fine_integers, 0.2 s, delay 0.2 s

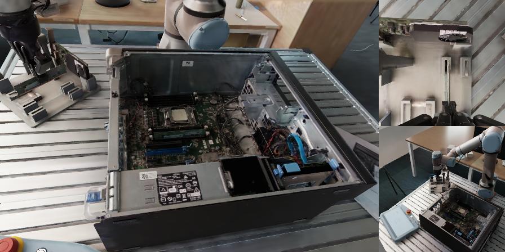R 233 -399 91, 0 0 -100, 73 69 0, 2. Camera 766 -171 493, -63 22 -75, 19 97 13
23339,-39874,9134,-12409,-28795,-36,170

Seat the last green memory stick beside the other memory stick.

24293,-37872,23401,-13262,-28410,-43,0
